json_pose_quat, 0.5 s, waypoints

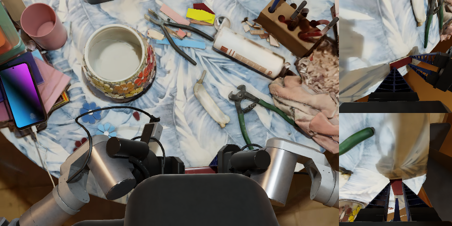R 162 -107 22, 2 27 -96, -100 4 -1, 33. L 166 -24 35, 0 -54 -84, 1 -84 54, 0. Camera 145 3 1107, 16 0 -99, -2 -100 0
{"right": {"position": [0.162, -0.107, 0.022], "rotation": [0.103, -0.688, 0.712, 0.093], "gripper": 0.033}, "left": {"position": [0.166, -0.024, 0.035], "rotation": [0.282, 0.959, 0.004, 0.001], "gripper": 0.000}}

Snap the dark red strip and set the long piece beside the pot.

{"right": {"position": [0.161, -0.106, 0.013], "rotation": [0.101, -0.682, 0.718, 0.094], "gripper": 0.000}, "left": {"position": [0.164, -0.025, 0.031], "rotation": [0.282, 0.959, 0.002, 0.001]}}
